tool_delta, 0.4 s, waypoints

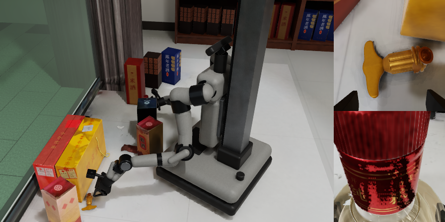R -140 1236 1859, -95 30 -9, -9 1 100, 68. L -355 1269 1140, -65 76 2, 1 -3 100, 48. Base. Camera 1379, 0 56 83, 100 0 0

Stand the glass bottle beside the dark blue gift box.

R492500501500501500482 L502500500500501500499 B500500500
